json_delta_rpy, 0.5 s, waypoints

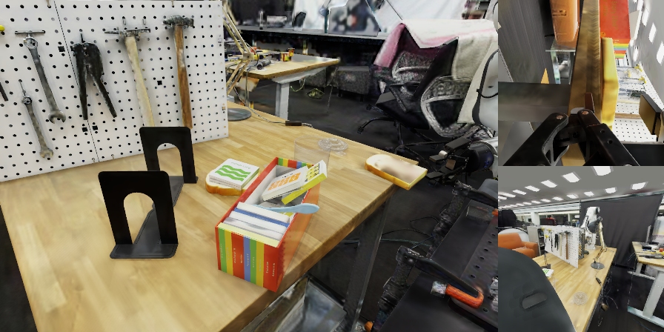R 303 -289 11, 42 91 -4, 2 4 100, 50. Camera 132 528 392, 65 -59 -48, -68 -74 -1

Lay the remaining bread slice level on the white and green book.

{"arm": {"position": {"x": 21.2, "y": 47.5, "z": -0.9}, "rotation": {"roll": -0.3, "pitch": 0.2, "yaw": -0.1}, "grip": 0.55}}
